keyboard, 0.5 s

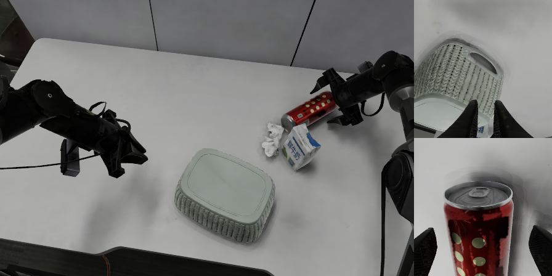R 304 665 465, -27 92 29, 48 38 -79, 80. L -136 564 273, 54 84 3, -28 15 95, 13. Camera 710, 0 87 48, 100 0 0

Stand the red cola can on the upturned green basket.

R> a2 f7 w2 x56 L> x1
